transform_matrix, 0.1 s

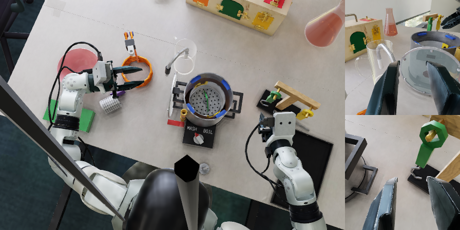R 335 -155 128, 75 35 -55, 43 -90 1, 30. L 295 206 160, 53 -85 0, -85 -53 0, 29. Camera 87 24 936, 18 7 -98, 38 -92 0
right matrix: 0.500 0.426 0.754 0.335 0.241 -0.905 0.352 -0.155 0.832 0.006 -0.555 0.128; gripper: 0.030
left matrix: -0.003 -0.851 0.525 0.295 -0.001 -0.525 -0.851 0.206 1.000 -0.003 0.001 0.160; gripper: 0.029

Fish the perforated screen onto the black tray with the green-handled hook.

right matrix: 0.518 0.274 0.811 0.345 0.148 -0.962 0.231 -0.155 0.843 0.000 -0.538 0.130
left matrix: -0.005 -0.851 0.525 0.295 -0.001 -0.525 -0.851 0.206 1.000 -0.004 0.002 0.160; gripper: 0.030
